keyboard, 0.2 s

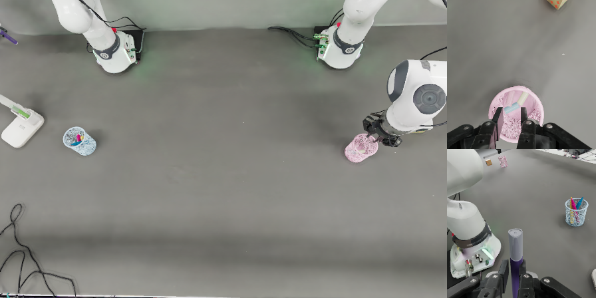R -862 762 756, 77 58 -28, -45 17 -88, 15. L 504 908 368, 12 98 13, 70 1 -71, 23. Camera 1057, -3 94 34, 100 4 0

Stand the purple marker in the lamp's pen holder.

R> a33 f24 s44 k4 q3 l3 x15
